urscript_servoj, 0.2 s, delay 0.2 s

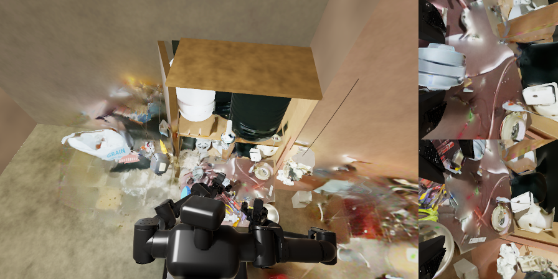R joints -12 -78 75 -135 -71 -19 -66, 316 -291 184, 72 -16 -67, -21 -98 1, 82. L joints -35 4 -62 -62 46 27 22, 511 -114 49, 61 -37 -70, -49 -87 4, 72. Camera -132 -21 1547, 56 2 -83, 4 -100 1
servoj([-0.2172, -1.3599, 1.3031, -2.3620, -1.2339, -0.3287, -1.1597]) # right
rq_move(1) # right
servoj([-0.6035, 0.0624, -1.0829, -1.0841, 0.8093, 0.4661, 0.3844]) # left
rq_move(34) # left

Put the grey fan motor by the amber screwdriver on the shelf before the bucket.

rq_move(0) # right
servoj([-0.6023, 0.1065, -1.0634, -1.2178, 0.8491, 0.5512, 0.4435]) # left
rq_move(161) # left
